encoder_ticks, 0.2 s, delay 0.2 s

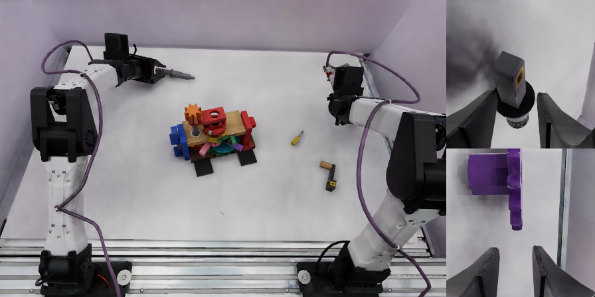R joints -3 113 70 -5 33 -28, 451 -432 63, 52 -57 -63, 1 -74 68, 22. L joints -2 149 119 -14 16 -82, 648 199 32, 69 -31 -66, 64 -16 75, 28. Camera -2 3 704, 46 -3 -89, 0 -100 3
2018,3337,2839,1989,2428,1728,22,2021,3741,3405,1893,2235,1119,28

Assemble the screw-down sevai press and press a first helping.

2018,3337,2839,1989,2428,1728,22,2012,3768,3438,1881,2237,1119,27
